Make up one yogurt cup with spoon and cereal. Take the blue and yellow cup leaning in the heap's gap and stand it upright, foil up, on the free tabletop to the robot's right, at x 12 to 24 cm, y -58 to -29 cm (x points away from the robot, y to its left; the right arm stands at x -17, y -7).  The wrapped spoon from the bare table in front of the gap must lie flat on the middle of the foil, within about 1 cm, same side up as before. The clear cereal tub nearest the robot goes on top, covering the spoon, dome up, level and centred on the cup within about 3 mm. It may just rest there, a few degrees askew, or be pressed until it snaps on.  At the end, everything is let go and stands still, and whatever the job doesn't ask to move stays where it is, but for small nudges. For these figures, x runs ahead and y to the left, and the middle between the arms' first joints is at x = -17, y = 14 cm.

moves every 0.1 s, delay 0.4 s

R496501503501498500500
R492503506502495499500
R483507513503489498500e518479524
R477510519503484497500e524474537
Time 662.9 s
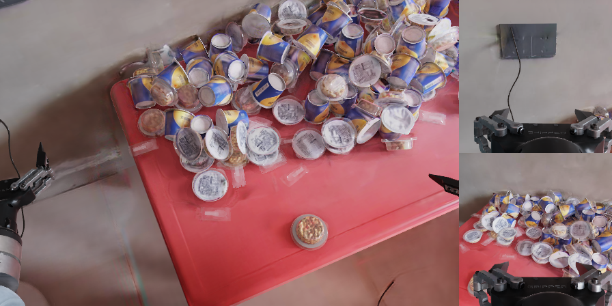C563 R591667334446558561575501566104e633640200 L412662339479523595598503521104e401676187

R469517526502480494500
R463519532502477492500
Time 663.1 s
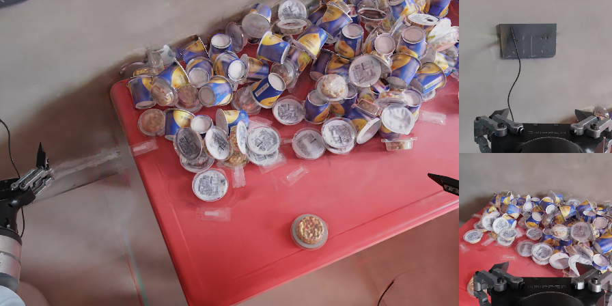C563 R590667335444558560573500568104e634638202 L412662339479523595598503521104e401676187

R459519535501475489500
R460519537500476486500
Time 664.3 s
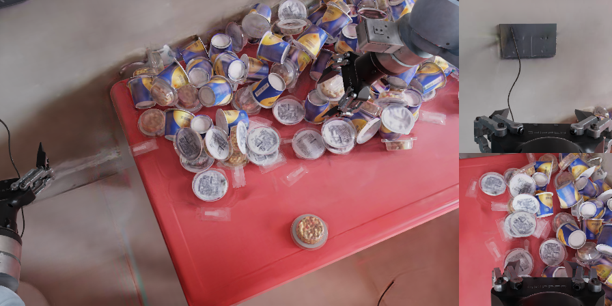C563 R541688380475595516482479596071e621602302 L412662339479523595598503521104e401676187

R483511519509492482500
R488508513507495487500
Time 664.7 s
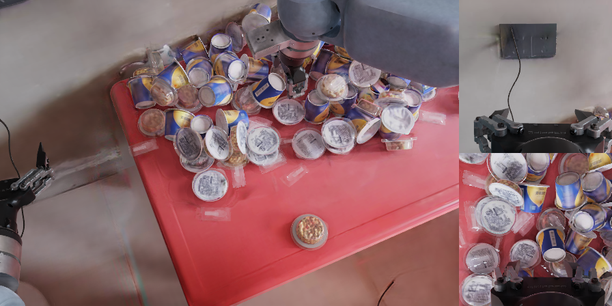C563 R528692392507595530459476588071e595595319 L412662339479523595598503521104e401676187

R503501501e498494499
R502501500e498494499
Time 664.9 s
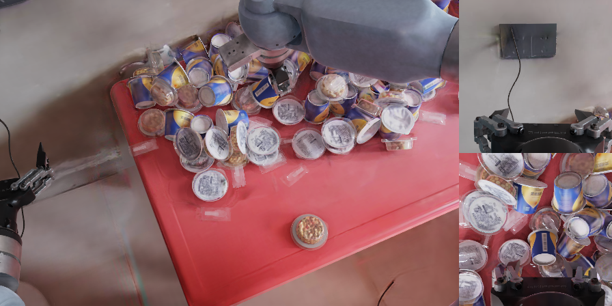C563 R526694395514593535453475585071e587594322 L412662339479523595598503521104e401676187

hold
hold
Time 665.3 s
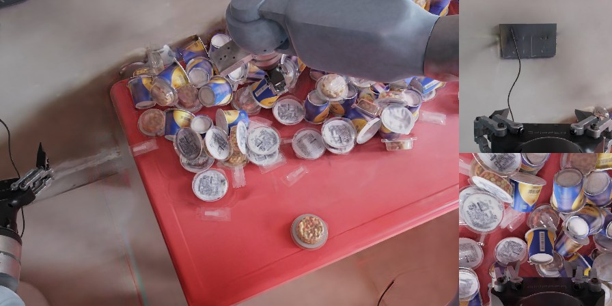C563 R525694395516592535453476585071e584592323 L412662339479523595598503521104e401676187

R499503501
R499507502500499500500
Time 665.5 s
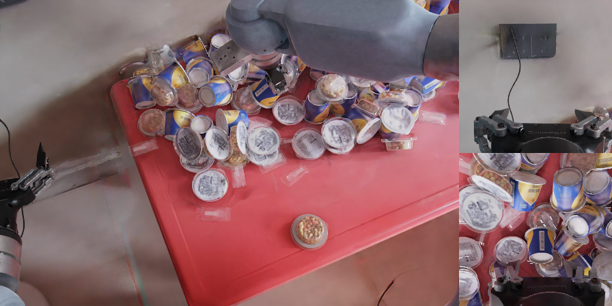C563 R525694395516592535453476585071e584592323 L412662339479523595598503521104e401676187

R501518504
R502525507499499500500
R504530509
R505530511
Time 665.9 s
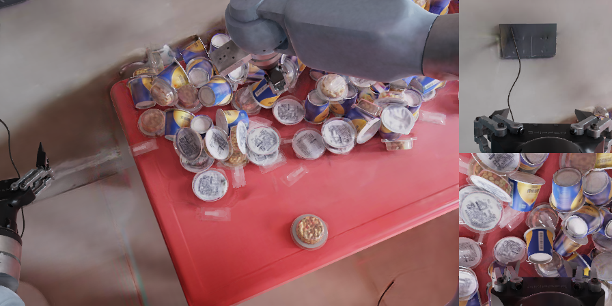C563 R525695396516592536452475584071e584593323 L412662339479523595598503521104e401676187

R505526509
R505520507e492507503
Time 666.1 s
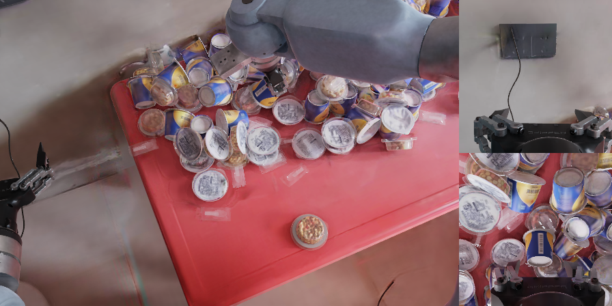C563 R525700397515592535451476584071e583595324 L412662339479523595598503521104e401676187

R503511505e494501502
R503505503
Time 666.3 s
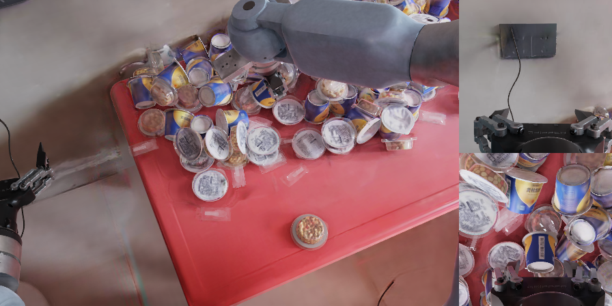C563 R525706399515592535451476584071e582598325 L412662339479523595598503521104e401676187

R501502501
R501502500
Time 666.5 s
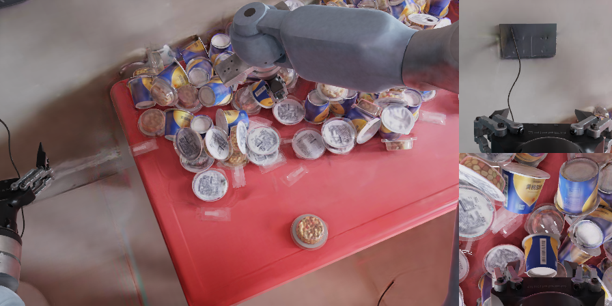C563 R526710400515592535451476584071e580600326 L412662339479523595598503521104e401676187

R501502499500500500471
R500501499500500500471
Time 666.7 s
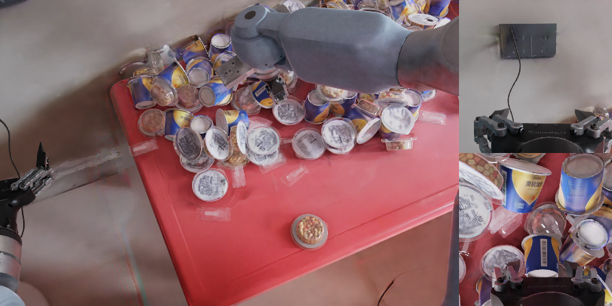C563 R527711401515592535451476584071e580600326 L412662339479523595598503521104e401676187

R501501499500500499480
R501501499500500499487
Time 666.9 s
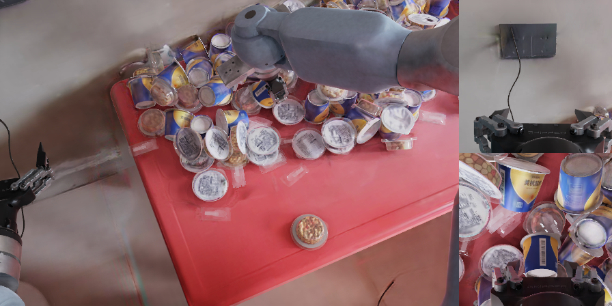C563 R527711401515592535451476584071e580600326 L412662339479523595598503521104e401676187

R501501499500500500487
R501501500500500500487
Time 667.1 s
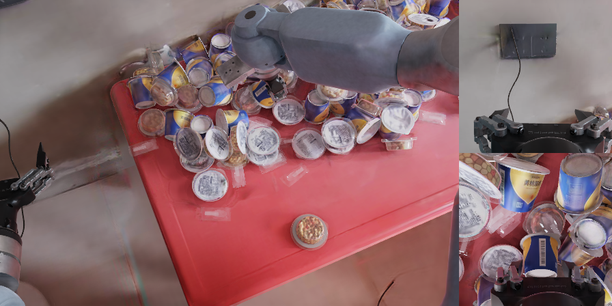C563 R526711401515592536451476584055e579600326 L412662339479523595598503521104e401676187

hold
hold
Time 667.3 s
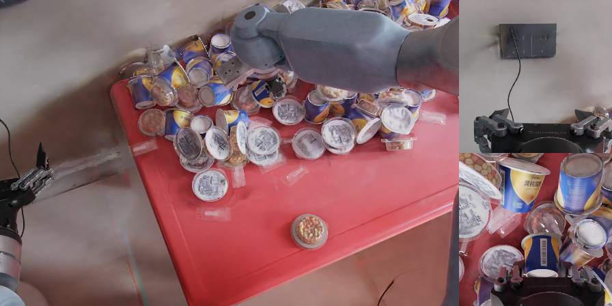C563 R526711401516592536451476584055e579600326 L412662339479523595598503521104e401676187

R501501499
R501501499
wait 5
R501496500
R501491500
R501477500
R500464501
R501455500500500502490
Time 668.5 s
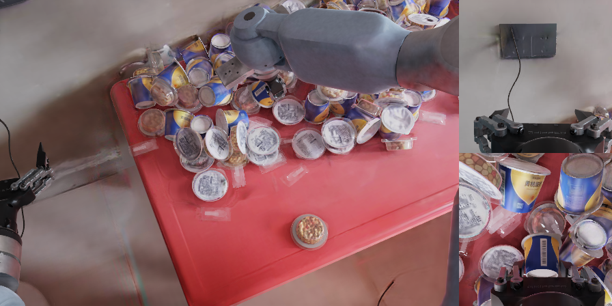C563 R527711401516592535451476584055e580600326 L412662339479523595598503521104e401676187

R503453497499501503490
R512462490497502508490
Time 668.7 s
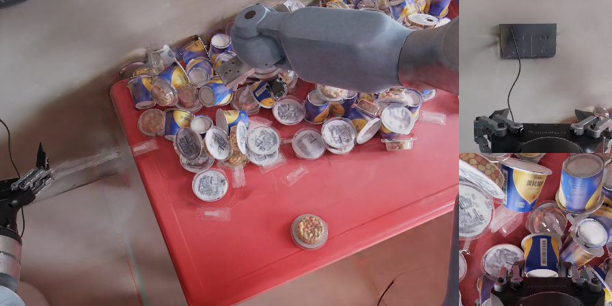C563 R527708400516592535451477584055e580598325 L412662339479523595598503521104e401676187

R517471484496503512490
R532487473492506517490e562500472
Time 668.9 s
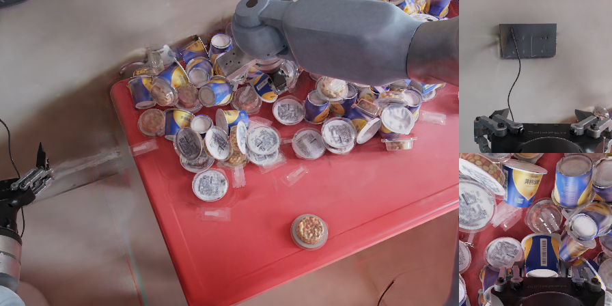C563 R528698400515593534452477584055e583593323 L412662339479523595598503521104e401676187

R534496466490506522490e571511463
R544502463490507524490
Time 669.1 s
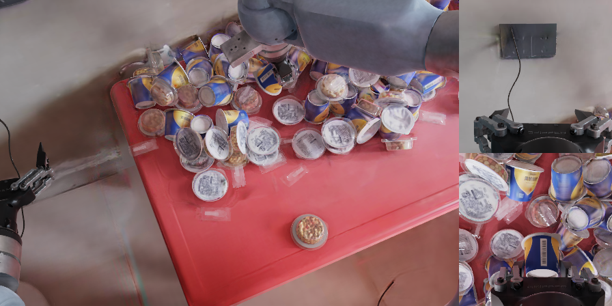C563 R529692398511594532453476585055e589591321 L412662339479523595598503521104e401676187

R545505460489507526490
R543503460488507527490
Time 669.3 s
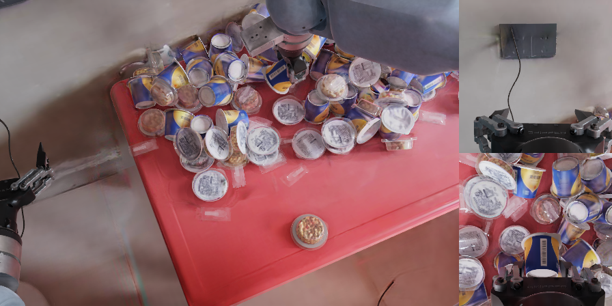C563 R535689392501596527460476588055e601591315 L412662339479523595598503521104e401676187

R545503461488508526490
R546506462489509525490
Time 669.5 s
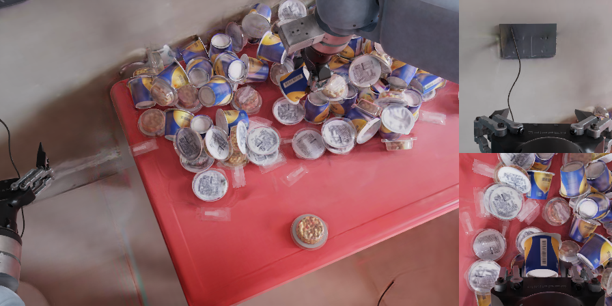C563 R547691382481597518471477593055e620597303 L412662339479523595598503521104e401676187

R548509462488509526490
R548517463488508525490
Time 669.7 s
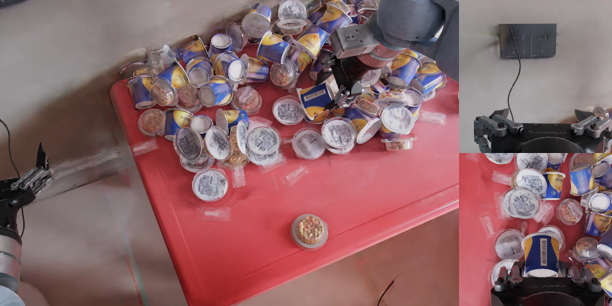C563 R556692373463592511480481596055e631604291 L412662339479523595598503521104e401676187

R550525465488509523490
R543533470490508519490
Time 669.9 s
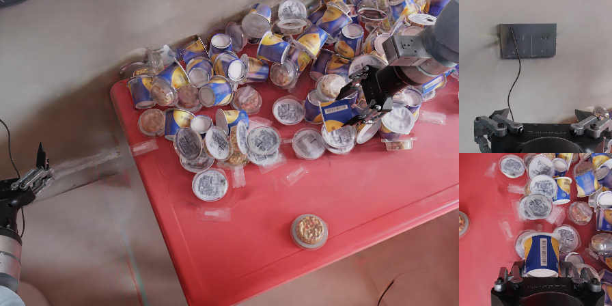C563 R564693364446584506488486598055e639611279 L412662339479523595598503521104e401676187

R537539477492506515490
R525536484494504509490
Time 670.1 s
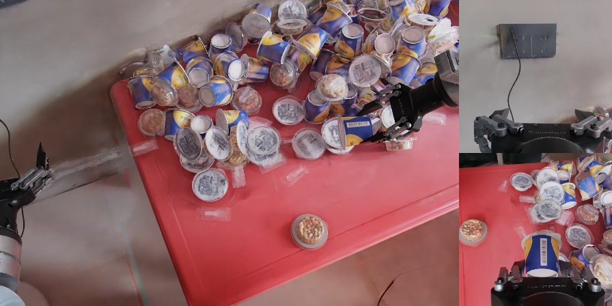C563 R571695358434575503494490599055e642614272 L412662339479523595598503521104e401676187

R519534490496502503490
R508522497
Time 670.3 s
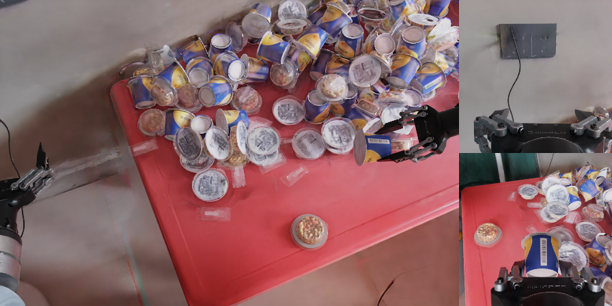C563 R579701351423564502500497600055e643615269 L412662339479523595598503521104e401676187

R504517500
R501508502
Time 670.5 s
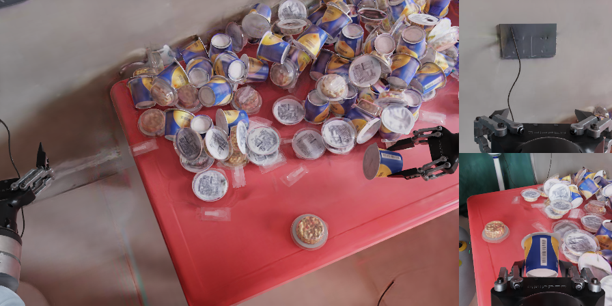C563 R584709347418557502503502600055e642614272 L412662339479523595598503521104e401676187

R501504502
R500500503
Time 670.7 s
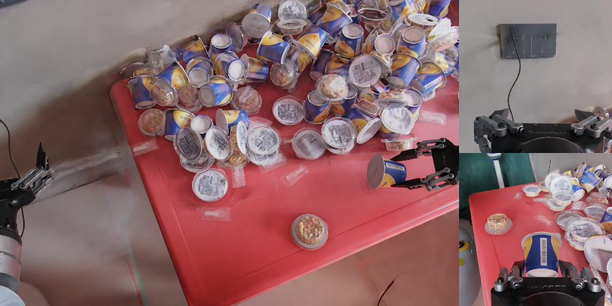C563 R586714345417556501504503600055e640614276 L412662339479523595598503521104e401676187

R499500502
R500499502
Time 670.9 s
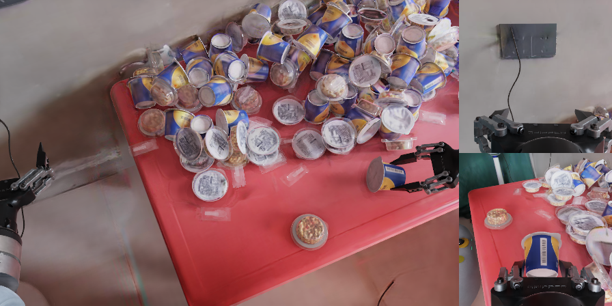C563 R586716345417556501503503600055e640614278 L412662339479523595598503521104e401676187

hold
hold
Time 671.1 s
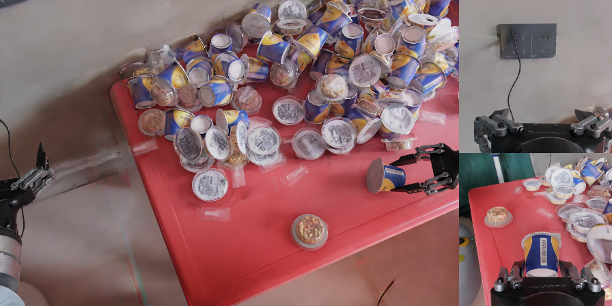C563 R586716346417556501504503600055e639614278 L412662339479523595598503521104e401676187

hold
hold
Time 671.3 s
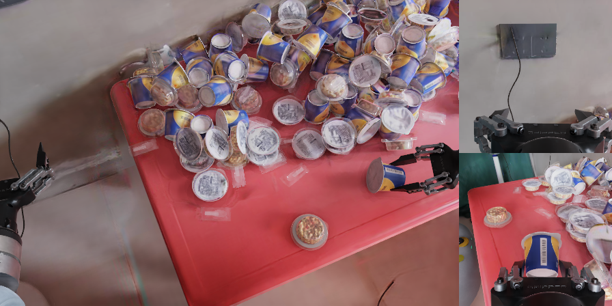C563 R586716346417556502504503600055e639614278 L412662339479523595598503521104e401676187

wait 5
R499500500500500500515
R499500500500500500515
R500500500499500497513
R500501500499500493500
R498499502499499486500
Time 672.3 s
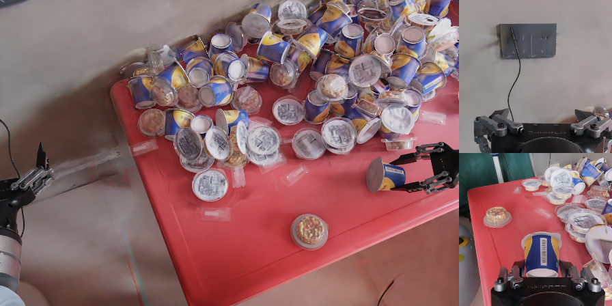C563 R586716346417556502504503600060e639614278 L412662339479523595598503521104e401676187

R496498501499498480500
R492494504500496475500
